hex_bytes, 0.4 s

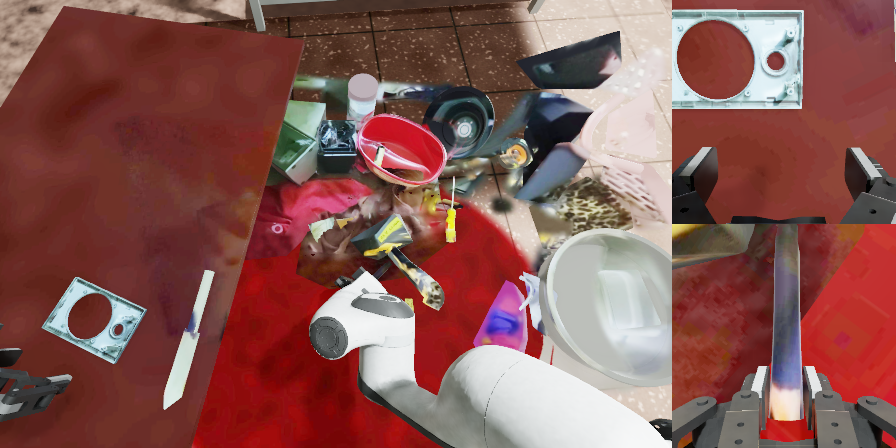R 67 847 97, 24 91 33, 70 7 -71, 20. L -392 454 -50, 0 100 -1, 92 -1 -39, 74. Camera 873, 0 95 32, 100 0 0

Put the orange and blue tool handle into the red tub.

79F7D256681C7E46E7FFD800800800800800800215
